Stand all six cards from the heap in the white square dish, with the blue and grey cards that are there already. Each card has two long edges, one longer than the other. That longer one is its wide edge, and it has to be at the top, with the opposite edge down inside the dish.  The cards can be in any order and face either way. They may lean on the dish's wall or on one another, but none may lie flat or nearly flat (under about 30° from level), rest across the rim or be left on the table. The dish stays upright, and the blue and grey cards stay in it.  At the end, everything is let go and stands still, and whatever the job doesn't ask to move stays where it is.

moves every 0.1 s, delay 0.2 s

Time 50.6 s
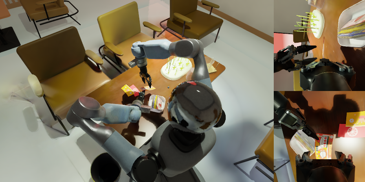C552 R523740449522595479446529579076e570628419 L520744442524534591497594466001e441653340

R484501506503484502500 L511495491491493484499e495501494
R484503505502484502500 L511494491491493484499e497499495
R483504505502484503500 L510493491491493485499
R485505506502484503500 L509492492491492485499
R485506504503483502500 L510494491491492485499
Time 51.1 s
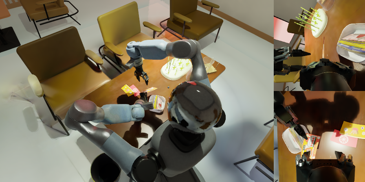C552 R515739453521597490424523561076e566628417 L524743438522544587526583451001e439655338

R485507503503484502500 L511495491492493485499e497502496
R485507502502484502500e499507505 L511495491491493485499e498499496
R486508504502484502500e501509507 L509494492491493486499
R484510502501483503500 L509492492492492485499
R485510502502483502500 L509495491492492485499
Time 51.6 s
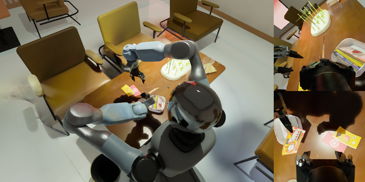C552 R508742457518598502409516537076e564629417 L528742434523553582554563444001e436658335

R486509502502484502500 L510495491491493485499e496504496
R487510501502484502500e503508507 L510495492491492485499e497503496
R487511502502484502500e505510510 L509494493492492485499
R486513500501484502500 L509495492492492485499
R487512501502484502500 L508497491491492485499
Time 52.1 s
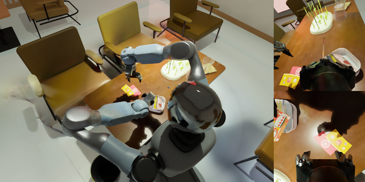C552 R500745460512599511401511509076e563631419 L532740430526560576576536445001e434661333

R488512501502483502500 L509496491491493485499
R488512500502483502500e508512511 L509497492491492485499
R489513501502484502500e510515514 L509498492491492485499
R488514499501484503500 L509498491491492485499
R488514499501484502500 L508499491491492485499
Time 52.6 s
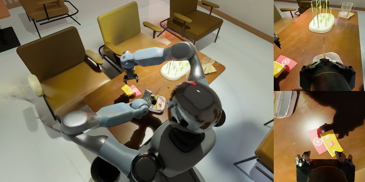C552 R494750462504598519402508480076e565635422 L536739425533565569589505454001e431667330

R490514500501484502500 L508500491492492485499
R495510500501491501500e508512509 L504501495495495492499
R497509500501492501500e509513510 L504502496495496493499
R493510499501490502500 L505501495494495491499
R495511498501490501500 L504502496495495491499
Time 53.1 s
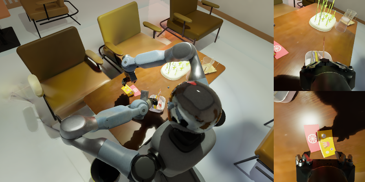C552 R489756463495598522410505457076e568639425 L539739422539566564592479466001e429673328

R497507498500494501500 L502500498498497495499
R499506499500496501500e505509506 L502501498497498495499
R498506501501495500500e506510507 L502501498497498495499
R498508498500495500500 L500501499497497495499
R497506499500495501500 L501501499497497495499
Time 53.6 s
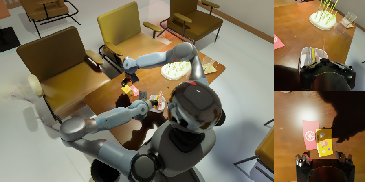C552 R487759464490597523416504446076e570642428 L541740420543566561590466473001e428677327

R498505500500495501500 L501501499498497495499
R498506499500495501500 L501501499497497496499
R499505499500496500500 L500501498498498497499
R500504499
R500502499
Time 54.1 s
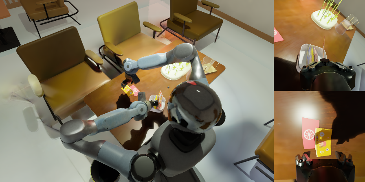C552 R485761464487597523421504439076e571645429 L542741419545566560588458479001e428679326

hold
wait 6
L500505502498496500505
L500511503496492501500
R500515499 L506523500497496501500
R501529498 L509531498
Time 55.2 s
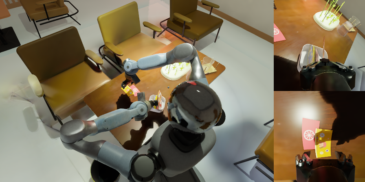C552 R485762464487597522422504438076e571645429 L541743420542567561589457485001e428680326

R503533497 L506535497
R503521499 L505526497
R501511501 L504518498e504499508
R500504502501500500495 L502510500499500500514e503495507
R501501502501500500495e503504502 L499504501499500501510
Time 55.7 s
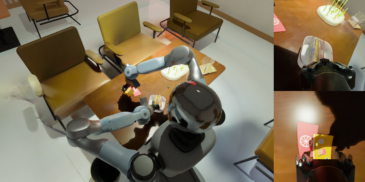C552 R486772463487597522422504437076e569650431 L544754420541568561590458487001e431686331

R501500501500500500490e504504502 L498500502500499500507
R500500500499500500490
R501500500500500500490
R501501501500500500490
R502501501500500500490
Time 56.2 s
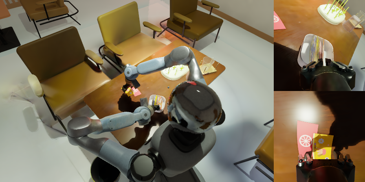C552 R485773463486597522422504437065e569652432 L544756420541568561589457488011e432685333

R502501501500500499490
R502501501500500499491
R502501501500500500495
R501501500500500500495
R501486500500500500495 L496488493
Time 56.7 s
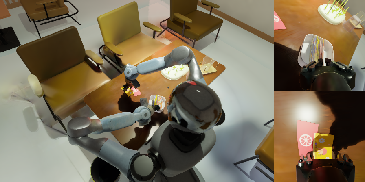C552 R485772463486597522422504437057e570651431 L544756420541568561589457488011e431685332

R501471500500500500505 L492475487
R498468498499506500500 L491473492503505506519
R498475496498513500500 L493479499506510513519
R499481495498515500500 L492483503508510515514
R500481497499515500500 L492484502507511515500
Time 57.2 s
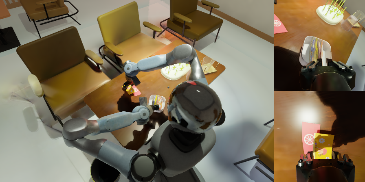C552 R488765463490597521418504442057e571647430 L541749416540569560591463483021e429679329

R500481496498515500500 L491486500506511515500
R500482494498515500500e502498500 L490485502507510515500
R501482495499515501500e503499501 L490487501507511515500
R501484492498515501500 L490487500507511515500
R504485493497515500500 L488488501507510515500
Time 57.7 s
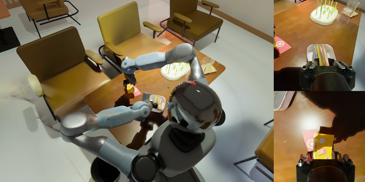C552 R491758460499598520406505467057e570645429 L537742417532572562592492462029e431666329

R503483493498515500500 L488488500507511515500
R503484493498515500500 L487489500506511515500
R503485492498515500500 L486489501506510515500e508467493
R504485493498515500500 L486490501507510515500e510464492
R504486492498515500500 L485491500507510515500
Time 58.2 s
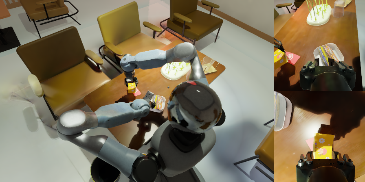C552 R495753455506599514400507495057e570643428 L531737417525572565581521446029e432655326

R504486492498515500500 L485493499506510515500
R505487492498515500500e500488494 L485492501506510515500e513467491
R505487492498515500500e500486493 L485493501506510515500e517462491
R507488494499515499500 L483493502507510516500
R507489493499516500500 L484494501506510515500
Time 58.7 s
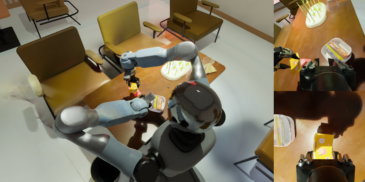C552 R500748450512599506403510522057e571641427 L524733417519569570561547437029e437640322

R507489492498516500500 L484495501506510515500e517471491
R508489491498515499500e503488494 L483495503506510515500e521469492
R507490491498515499500e501486492 L483496503506510516500
R507489492499515499500 L483497504506510515500
R508490492498515500500 L485498504506510515500
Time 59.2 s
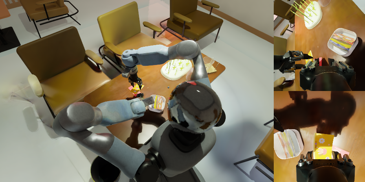C552 R505744445515599498414514548057e572637425 L517731418514564575532569435029e445626318

R504493495499509500500 L490500502503506509500e514485499
R504494496499508500500e499487491 L492501502503505508500e515485501
R503493493499509500500e497484489 L490500505504506510500
R505491498501509500500 L490500505503506509500
R502494498500505500500 L494499503502503505500
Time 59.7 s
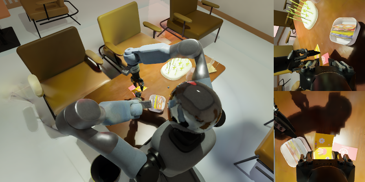C552 R508742441516598491426518565057e573633423 L511730420512560579508579439029e450620317

R500495498499504500500 L495499504502502504500
R500495498500505500500e495489490 L496500504502503505500
R500495498500505501500e495486488 L495501504502503505500
R501494499501504500500 L495500505502503505500
R501494499500504500500 L496500505502503505500
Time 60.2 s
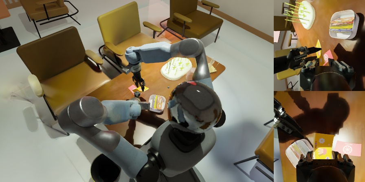C552 R510740439516598488434520572057e573629421 L508730422512558580496581442029e453618318

R500494497500505500500 L496499505502503505500
R500495498500503501500e497491491 L497500503501502503500
R499497500e496492492 L498500501
R498497502 L499500501
R497498501
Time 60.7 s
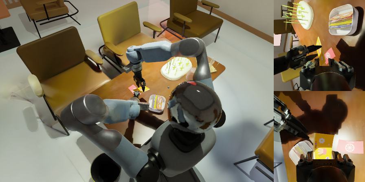C552 R511739438516598486439520576057e572626418 L507731424512557581488582445029e455617319

R497497500
R497497500
R497498500
R498499499
hold
hold
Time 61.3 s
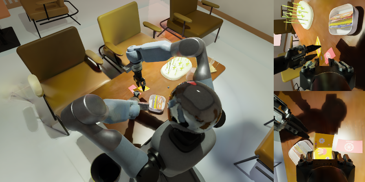C552 R511738438516598487439520576057e572625417 L507731424512557582487582445029e455617320

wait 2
L500504504508500500500
L499509509516500501500
L502520502512500499500
Re494496495 L503517501508501498500
Re493495494 L502511504508501498500
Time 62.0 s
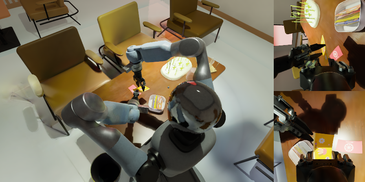C552 R511738438515598487438520576057e572625417 L506731428511543590486590458029e452623325

R502500502 L500509506509500498500
L501510507507500498500
L502510509506500498500e500521520
L501506507503499499470e503511514
L500506501500499499470
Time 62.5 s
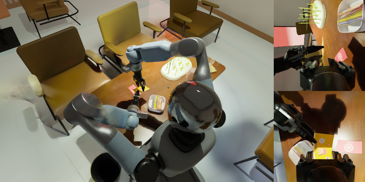C552 R511738438515598487438519576057e571624415 L507734431514528595489596474029e447635335

L500501500500500500480
R499500501500500500490
hold
R499500500500500500504
R500499500500500500522
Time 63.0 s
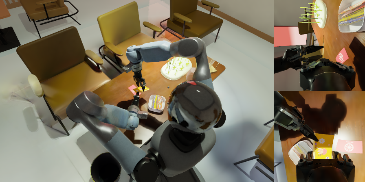C552 R511738438515598487438520576057e571623415 L507736432513526596489596475002e448638338

R499498500500500500522
R497484502500500500517
R495472504500500500505
R492480510502495501500 L505501498496497493499
R492494513503489502500 L509502496493494487499
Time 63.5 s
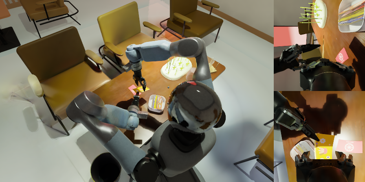C552 R511736438516598486438521576078e570623415 L507736432513526596489596475002e448638338

R493503511502486502500 L514499496492494484499
R494506511502486502500 L515499495492494484499e495501494
R495508511503486501500 L514497496492494484499e497500495
R495509510503486501500 L514497496492494484499
R495510508502486502500 L512495497493493485499
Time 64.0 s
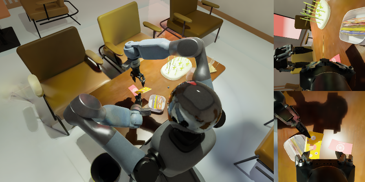C552 R507732444515599494423515562078e569622414 L512737430511537592514591462001e444639335

R496510507502486502500 L514497496492493485499
R497511507502487501500 L515498496492494484499
R496511507502487501500e505508509 L514497497492494484499
R497512507502486502500e507509511 L513498496492493484499e495505495
R496512505502486502500 L513497497492493484499e495505496
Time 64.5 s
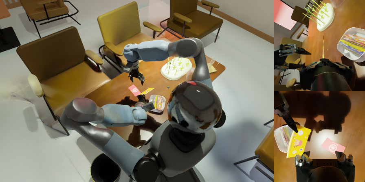C552 R505736449512599501411510544078e568623414 L518736428511547588540579453001e441642332

R497512505502486501500 L513498497492494484499
R497512505502486501500 L512497498493494484499
R498513506502486502500e509509510 L511498498492493484499
R499513506502486502500e511511512 L511499497492493485499
R497513503501486502500 L512498498492493485499
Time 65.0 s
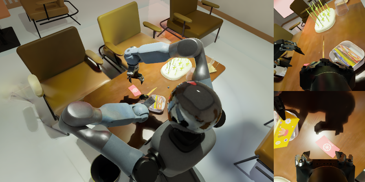C552 R503742454507599510402506518078e570626418 L525736425517557580568553448001e438646330

R496513502501486501500 L512499497492493484499
R498513504502486501500 L511499499492493484499
R499514505502486501500 L511501498492493484499
R500514505502487501500e510510509 L511500498492493484499
R499514505502487501500e511511510 L511502497491493485499
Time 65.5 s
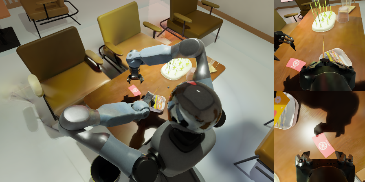C552 R501747457501599515400502495078e573629421 L530736423524564573583526451001e435651329

R497514502501486502500 L510502498492493485499
R497514502502486502500 L511503498492493484499
R499514503502486502500 L510505498491492484499
R501515502502486501500 L509505498491492484499
R501514502502488501500 L508505498492493486499
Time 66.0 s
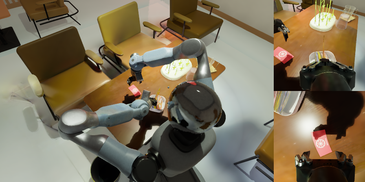C552 R500753461493598519405500468078e577633424 L537737421534567566592491461001e432659328

R500512501501490501500 L506505499494494488499
R501510501501491500500 L505504500495496490499
R502507501500495500500 L502503500497498494499
R501506499500497500500 L500502502498497496499
R501506501501496500500 L501502501497497495499
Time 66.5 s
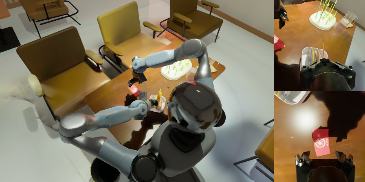C552 R499758463488597520413499450078e580635426 L540739420543566561590468472001e430667328

R501507500501494501500 L502503500496497494499
R501507500500495501500 L501503501497497494499
R502507500500495500500 L501503501497497494499
R501505501501496500500 L500503501497497495499
R502503500 L499501501499498498499
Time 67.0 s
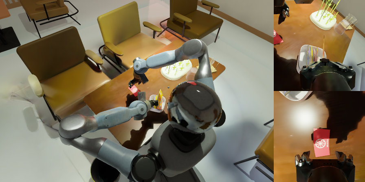C552 R499761464485597520418499443078e581636427 L542741419546566560588459477001e429670327

R501502499
hold
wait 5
L500506501498497500505
L500512502496493501500
R501515500 L506521499497496500500
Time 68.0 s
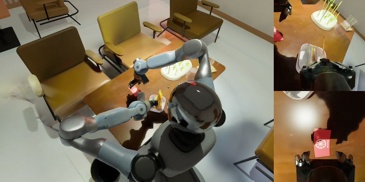C552 R499762464484597521419499441078e581637428 L541742420546565560588456481001e429672327

R502530499 L510527497
R505535498499499499500 L507531497
R502522499 L506524497
R500510501 L505517499
R498503501501500500495 L503510499500500501514
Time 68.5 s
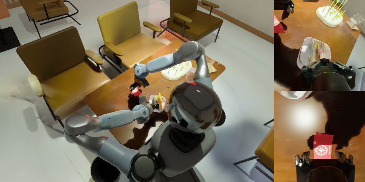C552 R500772463484597520420499440078e579642430 L543752420543567560588455486002e431677332

R499501501500500500495 L501504500500500501510
R500500501500500500490 L501501500500500500507
R501500501500500500490
R501500501500500500490
R501501500500500499490
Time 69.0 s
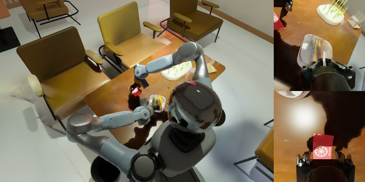C552 R500773463484597520420499440071e578643430 L544755420543567561589456487011e432679334

R501501500500500499490
R502502499500500499490
R503502500500500500490
R503502500500500500490
R503502499500500499495
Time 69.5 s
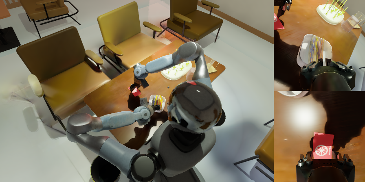C552 R499773464483596521420499440058e578643430 L545755419543567560589456487011e432679334

R503502499500500499495
R503487500500500499495 L495488494
R503472499499500499505 L490475488
R500469499503493500500 L490473493500502500519
R500476497507486500500 L494479499500504500519
